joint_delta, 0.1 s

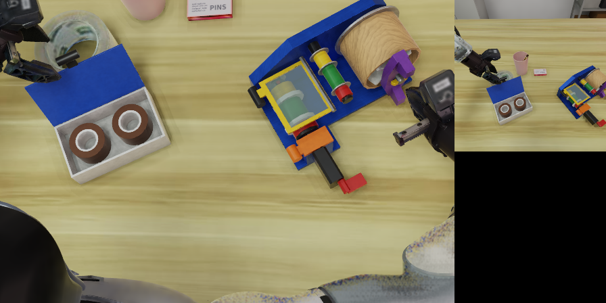R joints -38 -68 80 49 88 -23 46, 330 -305 81, 74 43 -52, -50 86 0, 0. L joints -87 57 -90 35 -53 29 -64, 354 153 153, 12 -46 -88, 90 42 -10, 58. Camera 1 -204 877, 30 15 -94, 6 -99 -14

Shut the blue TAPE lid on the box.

L500499501503499499498495
